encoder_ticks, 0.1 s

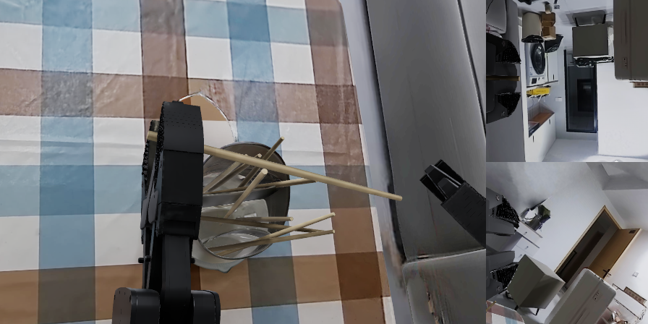R joints -6 -54 58 -99 -93 -24 40, 380 -91 340, 60 78 16, 56 -27 -79, 21. L joints 28 8 -18 -113 87 -15 -14, 423 134 347, 99 -10 4, -5 -3 100, 5. Camera 297 206 709, 25 -31 -92, -8 -95 30
1979,1436,2712,919,989,1777,2499,21,2365,2141,1839,766,3041,1875,1885,5

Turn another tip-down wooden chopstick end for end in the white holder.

2002,1463,2707,921,940,1763,2517,22,2363,2076,1809,763,2985,1817,1936,0
